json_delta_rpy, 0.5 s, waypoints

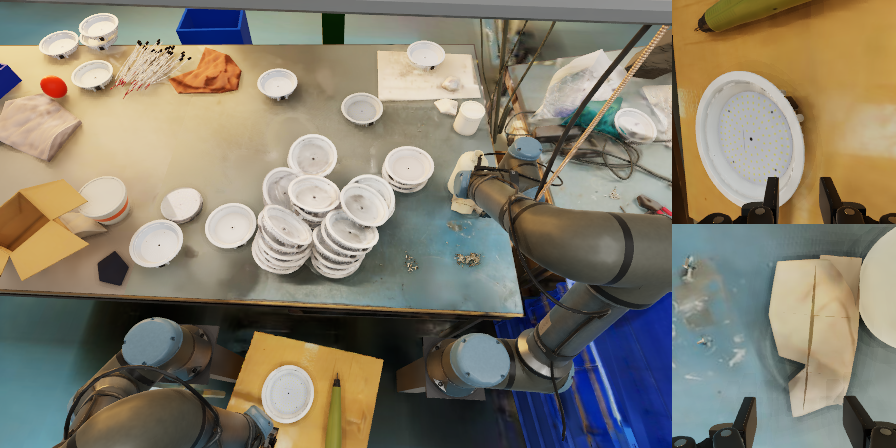R 514 -534 41, 0 0 -100, 97 -23 0, 60. L -203 122 -113, 51 -9 -85, -84 15 -52, 30. Camera -107 -49 1074, 46 2 -89, 5 -100 1

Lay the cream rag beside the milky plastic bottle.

{"right": {"position": {"x": -1.4, "y": -0.2, "z": 47.3}, "rotation": {"roll": -0.1, "pitch": 0.3, "yaw": 0.0}}, "left": {"position": {"x": 18.5, "y": -3.7, "z": -34.9}, "grip": 0.34}}
